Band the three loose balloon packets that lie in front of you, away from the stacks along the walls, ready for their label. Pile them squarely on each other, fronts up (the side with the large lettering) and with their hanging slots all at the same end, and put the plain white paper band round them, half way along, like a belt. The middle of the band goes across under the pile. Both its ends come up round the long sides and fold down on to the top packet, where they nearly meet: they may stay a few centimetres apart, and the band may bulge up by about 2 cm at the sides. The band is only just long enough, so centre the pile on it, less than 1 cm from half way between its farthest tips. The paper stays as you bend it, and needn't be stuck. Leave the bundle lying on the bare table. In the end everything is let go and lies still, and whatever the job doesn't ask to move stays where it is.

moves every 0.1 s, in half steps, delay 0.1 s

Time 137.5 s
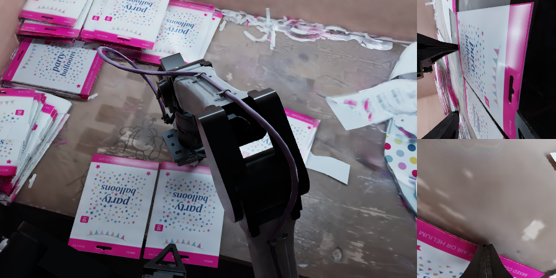C561 R498710349501600493591502542000 L488704302508547588492588454046

R494514503 L506508527
R496514501 L504494518
R496514501 L503478510492498499490
R496514499 L501462510494498501490
R496514499 L500450516494498503488
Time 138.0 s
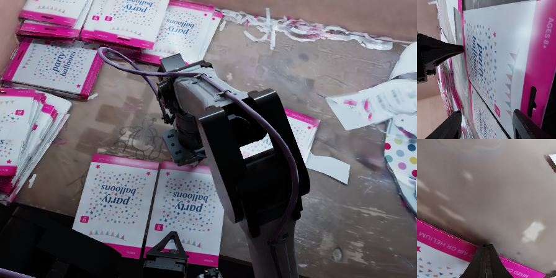C561 R498710349501600494591502542000 L489701306510546588493589455036

R496514499 L497450523497498506493
R496514499 L495462519499500508500
R498514498 L495468519501500510492
R496514499 L495472519502502512492
R496514499 L495472521503500510500
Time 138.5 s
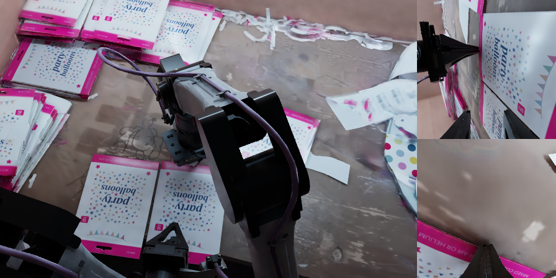C561 R498710349501600494591501541000 L490693309509548587494588453023

R496514499 L499472518503500508500
R496514499 L498476516503502508500
R496514499 L500480514503502506500
R496514499 L501486508503502504490
R496514499 L501496504503502504490
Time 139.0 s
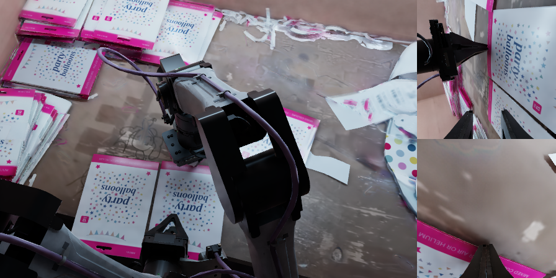C561 R498710349501600494591501541000 L490689312509548587493588453018

R496514499 L498506500503502506482
R496514499 L498510498503500506487
R496514499 L500510498
R496514499 L498510498
R496514499 L498508500
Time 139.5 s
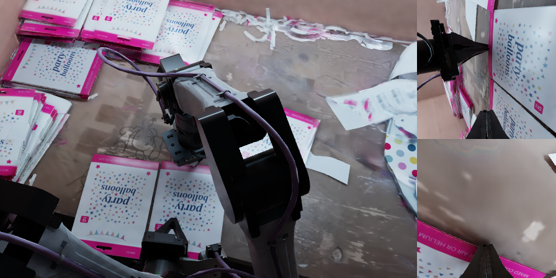C561 R498710349501600494591501541000 L489690312509548587492588453000

R496514499 L500508500
R496514499 L500508500
R496514499 L500508500
R496514499 L500504500
R496514499
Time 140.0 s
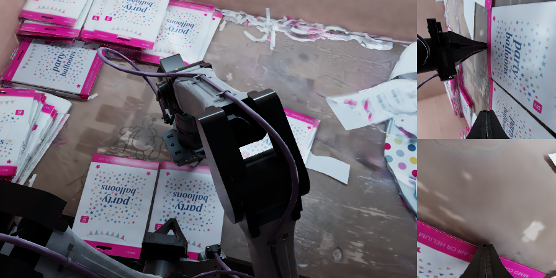C561 R498710349501600494591501541000 L489691312507547588491588454000

R496514499 L504498499
R496514499 L504498499
R496514499 L504498499
R496514499
R496514499
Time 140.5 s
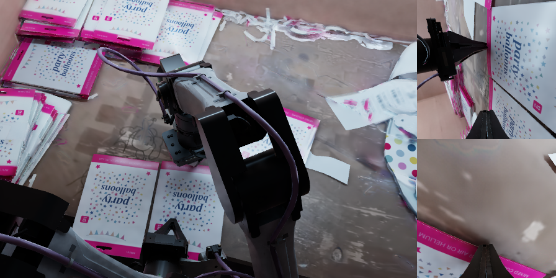C561 R498710349501600494591501541000 L489691312507547588491588453000

R496514499
R496512503 L498514474500502500525
R497510506 L495530448498502500525
R497510506 L493528452498500500517
R498510512 L487534447496496499526
R498512516 L480536442494492499526
R498512516 L480532456492492499513
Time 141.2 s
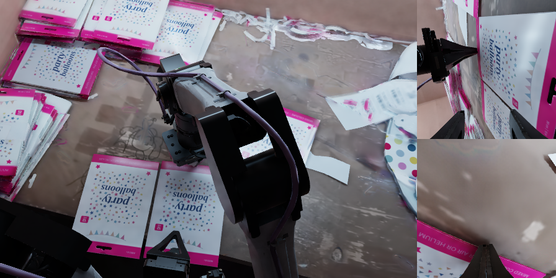C561 R498710349501600495591501541000 L490695302511545588490589456049

R498512514 L480544474492492501500
R500514512 L479552497494490501500
R499512510 L482562504494490503500
R499512506 L485568506494492501500
R499514504 L488550518494492499500
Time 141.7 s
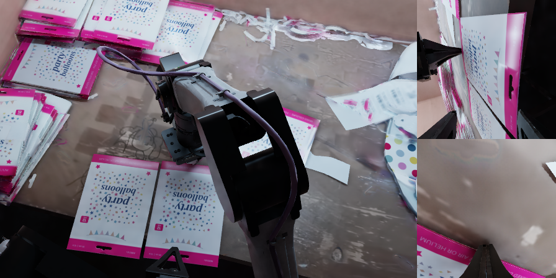C561 R497710350501600495591501541000 L489703298511546588489589455050

R500512502 L489536526494494499500
R500512500 L491522523494494501500
R500512500 L495514523
R500512500 L499510520
R500512500 L497508523
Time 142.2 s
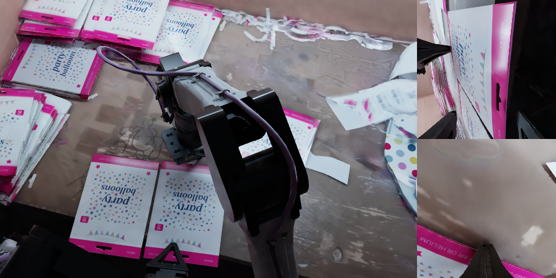C561 R497710350501600495591501541000 L489708302508547588491588454050

R500512500 L499504522
R500512500 L503500518
R500510500 L502498516
R500510500 L504496516
R500510498 L502496512
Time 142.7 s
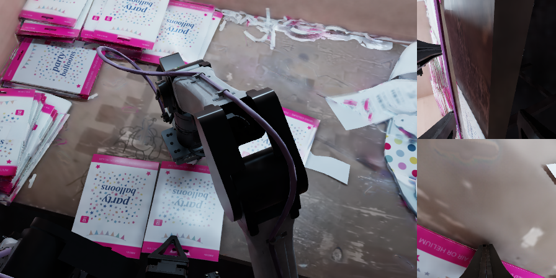C561 R497710350501600495591501541000 L488709306507547588490588453050

R502510498 L501496508
R502510498 L501496504
R500510498 L501494504
R502510498 L499494504
R500510498 L501496504
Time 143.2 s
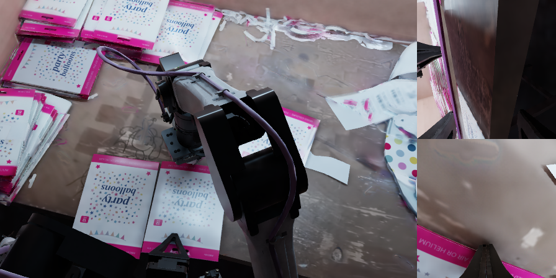C561 R497710350501600495591501541000 L489709306508548588490588453050

R500510498
R502510498
R502510498
R500508498
R502508498
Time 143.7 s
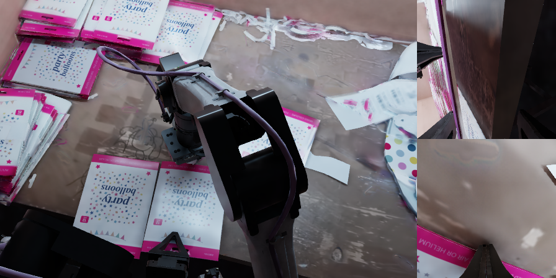C561 R497710350501600495591501541000 L489709307508548587491588453050

R502508498 L498482500
R502510498 L498466500
R502508498 L498456502500500500492
R502508498 L495454505501500504492
R502508498 L493452509503500506490
R502508498 L494450513503500508494
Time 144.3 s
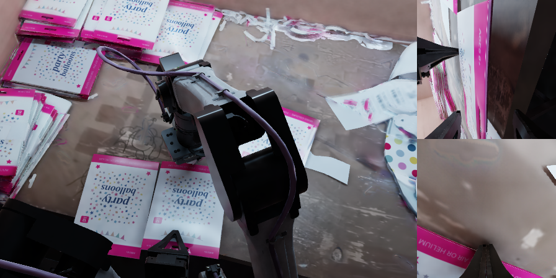C561 R497710350501600495591501541000 L490702307510549586494587451040

R502508498 L496446517503500508489
R502508498 L499444518503502508492
R502508498 L499442524503502508489
R501508496 L502440530503502508493
R501508494 L503460522503502508486
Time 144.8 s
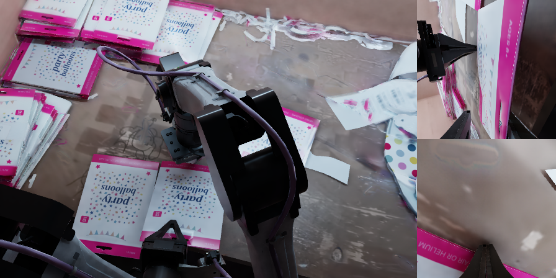C561 R497711351500600496591501541000 L489692311509550586494587451023

R503506494 L503480508505502507489
R503506494 L503500495503504508482
R503506494 L503508492503504506487
R503506494 L505508491
R503506492 L505508493
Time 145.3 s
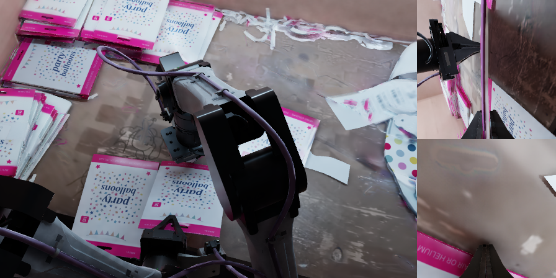C561 R497711351500600497591501541000 L489690312508550586493587451005

R503506492 L503506495
R503506492 L503504495
R503506492 L503504495
R503506492 L503504495
R503506492 L503504495
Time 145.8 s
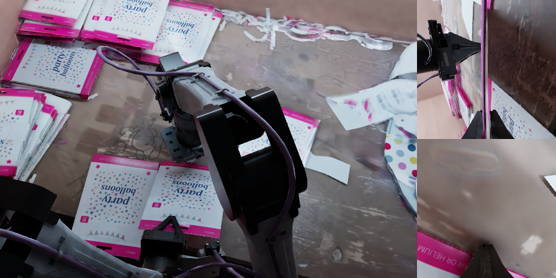C561 R497711351500600497591501541000 L489691312508549587491587452005

R503506492 L504502497
R503506492 L504500497
R503506492 L504498499
R503506492
R503506492
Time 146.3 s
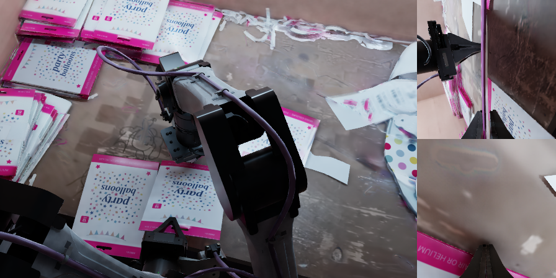C561 R497711351500600497591501541000 L489691312508548587491587452005

R503506492
R503506492
R503506492
R503506492
R505496507 L492496487
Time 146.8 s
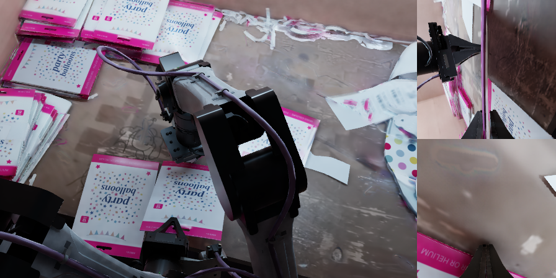C561 R497711351500600497591501541000 L489691312508549587491587452005

R507486521 L486492476
R507456535 L486464474
R508426543 L485440480
R512400541504496499500 L479446497502498500497
R514390528508494501500 L469458506504502499497
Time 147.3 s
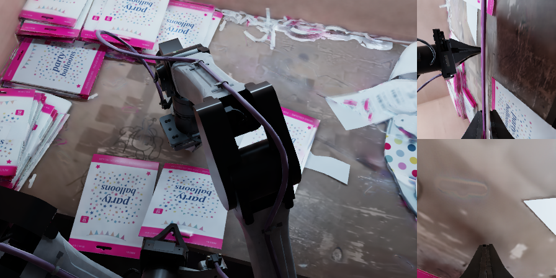C561 R496704359500600496591502541000 L490685308510547588490588454005

R516392516510490499500 L462474513508506499497
R517414506508492499500 L467486513508506501497
R518396510514490500500 L476486515510508499497
R518380514520490499500 L482482519512510496497
R521360519526488500500 L483478523514512496497
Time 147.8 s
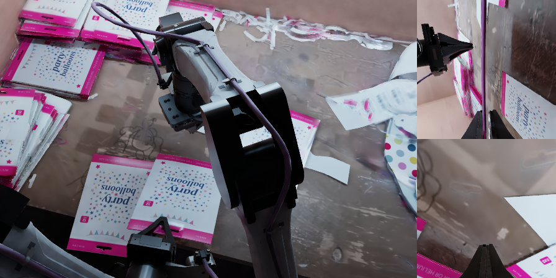C561 R497694361499600497589502545000 L485682310514543589487590459005

R519376518524490501500 L490482516509510495497
R529380504524488499500 L501484522509510495497
R537384493522486495500 L506488529511508494497
R545374488523482495500 L507488537513508492497
R537388493522486495500 L506488529509506493497
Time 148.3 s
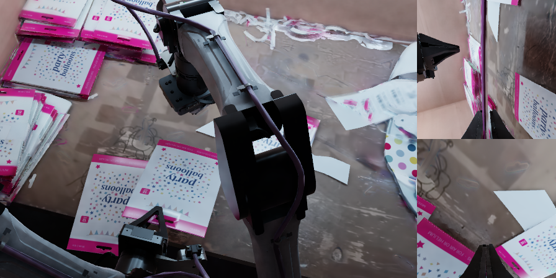C561 R499679362499600506585498552000 L484679315519537591485593466005

R544388484523482495500 L525492531509506493497
R553394472523480493500 L544496538507504493497
R561390463525476490500 L555500549509502493497
R554408466521480491500 L547496536507504491497
R554418464521480489500 L561490532505508489497
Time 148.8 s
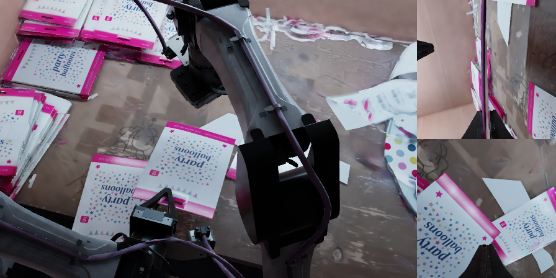C561 R506663358499599516579491561000 L489680323520532593484594470004

R553430460518478487500 L574486536503508490497
R560430451518476485500 L585484547502508488497
R551432463519482489500 L571488534500508488497
R547434463519482489500 L579496529499512490497
R547442461517482490500 L587498530497516490497
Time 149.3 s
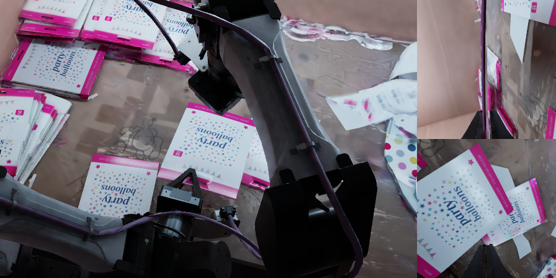C561 R512655352501597523571484569000 L499678330521529593483595474004

R550444455516480488500 L598498539494518489497
R543448464515484490500 L587488528494518485497
R539450462517484490500 L595486527493520481497
R539456460515484490500 L599490529493522481497
R540460454514484488500 L604498536492520483497
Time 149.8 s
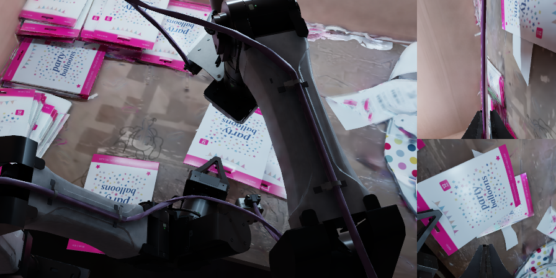C561 R518651346502597526562478575000 L511681338525531592479594474005

R535458465515488490500 L587496528492518483497
R531464465515490492500 L580492521494518483497
R528474468513492492500 L573492516494518483497
R526480470511492492500 L569496517494516485497
R521476477513494494500 L561496516494516485497
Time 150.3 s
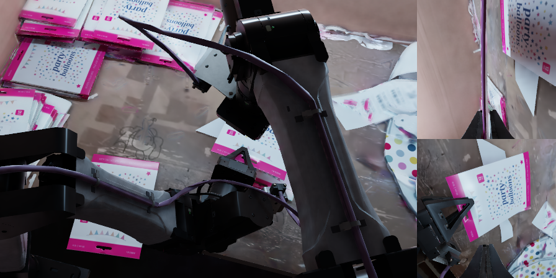C561 R521649340503596528556475579000 L522684343530534589476593473005

R520474483515496494500 L554492513494514483497
R520474485516496496500 L550490509494512483497
R518472487516498496500 L547488507494512483497
R516472488514498496500 L546488508496510482497
R516474488514498496500 L542490508496510484497
